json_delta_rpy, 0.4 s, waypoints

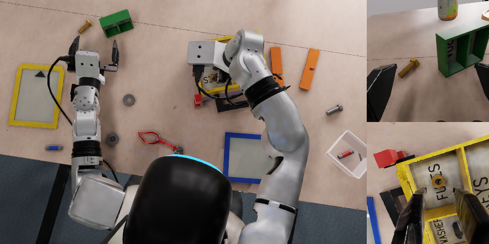R 333 17 86, -7 25 -97, 98 20 -2, 29. L 332 314 47, 96 24 -15, 22 -97 -11, 82. Camera 56 7 920, 17 6 -98, 30 -95 0

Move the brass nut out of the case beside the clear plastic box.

{"right": {"position": {"x": -1.3, "y": 2.7, "z": -34.6}, "rotation": {"roll": -0.3, "pitch": -0.3, "yaw": -0.2}}, "left": {"position": {"x": 0.0, "y": 0.1, "z": 0.0}}}
